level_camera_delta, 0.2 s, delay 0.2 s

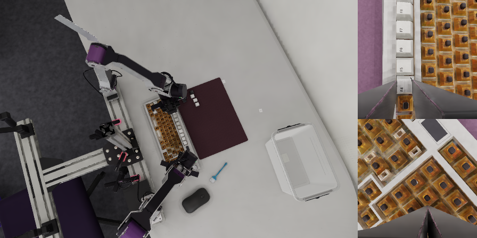R 13 1166 75, 8 96 25, 95 0 -31, 0. L -25 1153 324, 21 94 -28, -93 10 -35, 14. Camera 1201, 0 97 24, 100 0 0

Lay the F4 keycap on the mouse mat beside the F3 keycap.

R499502499499500500500 L501489499500500500486
